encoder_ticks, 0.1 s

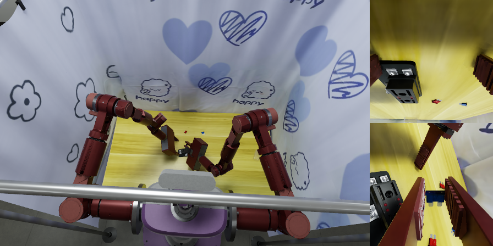R joints 18 111 102 113 -8 -64 -62, 422 8 88, 69 50 -52, 69 -23 69, 18. L joints 158 -101 -100 -88 123 24 -61, 433 69 16, 7 -44 -89, 98 17 -1, 91. Camera -119 4 1270, 50 2 -86, 7 -100 2
2253,3306,3213,3339,1953,1319,1346,18,3844,893,913,1052,3443,2319,1358,91

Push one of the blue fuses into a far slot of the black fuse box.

2110,3306,3264,3279,2000,1173,1442,0,3844,893,913,1052,3443,2319,1358,92
